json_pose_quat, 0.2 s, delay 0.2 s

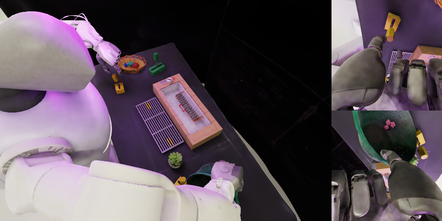R 457 -387 186, 29 -12 -95, -87 -45 -21, 25, tips -48 -78 198, -44 -111 197, -26 -77 97, -6 -79 92, 12 -86 83. L 289 312 158, 7 9 -99, 78 -62 0, 44, tips -51 70 197, -48 125 197, -27 81 94, -5 83 90, 13 89 80. Camera 208 -429 891, 24 47 -85, 89 -46 0
{"right": {"position": [0.457, -0.387, 0.186], "rotation": [0.028, -0.838, 0.522, -0.155], "gripper": 0.025, "thumb": [-0.048, -0.078, 0.198], "index": [-0.044, -0.111, 0.197], "middle": [-0.026, -0.077, 0.097], "ring": [-0.006, -0.079, 0.092], "little": [0.012, -0.086, 0.083]}, "left": {"position": [0.289, 0.312, 0.158], "rotation": [0.024, -0.899, -0.435, -0.050], "gripper": 0.044, "thumb": [-0.051, 0.070, 0.197], "index": [-0.048, 0.125, 0.197], "middle": [-0.027, 0.081, 0.094], "ring": [-0.005, 0.083, 0.090], "little": [0.013, 0.089, 0.080]}}

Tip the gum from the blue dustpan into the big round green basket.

{"right": {"position": [0.503, -0.362, 0.179], "rotation": [-0.010, -0.839, 0.520, -0.163], "gripper": 0.024}, "left": {"rotation": [0.025, -0.899, -0.435, -0.050], "gripper": 0.046}}
